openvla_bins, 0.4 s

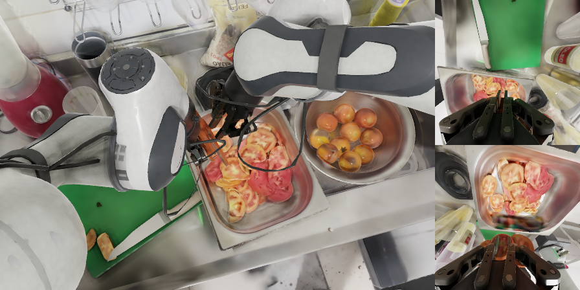R -1 -33 738, -42 56 71, 52 79 -32, 25. L -49 0 750, 16 25 96, -50 -81 29, 12. Camera 870, 0 -35 -94

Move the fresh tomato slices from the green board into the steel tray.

160 132 149 128 133 141 71 160 130 150 130 138 140 36
